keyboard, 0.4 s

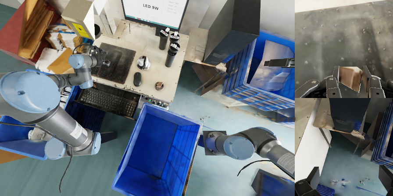R 545 447 263, 1 88 48, 100 -1 -2, 87. L -318 821 507, 25 82 52, 90 0 -43, 37. Camera 868, 0 97 24, 100 0 0

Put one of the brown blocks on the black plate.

L> d4 f4 w2 x37
